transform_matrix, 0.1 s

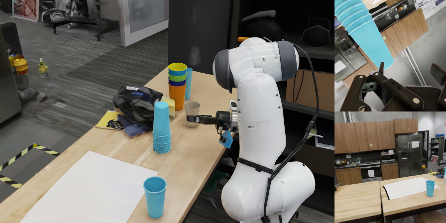R 347 -373 195, 94 35 6, -33 80 51, 89. Camera 5 686 923, 32 -79 -53, -93 -37 0
matrix: -0.131 -0.329 0.935 0.347 0.495 0.795 0.349 -0.373 -0.859 0.509 0.059 0.195; gripper: 0.089

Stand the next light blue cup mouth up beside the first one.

matrix: -0.010 -0.398 0.917 0.352 0.317 0.869 0.380 -0.402 -0.948 0.295 0.117 0.205; gripper: 0.088
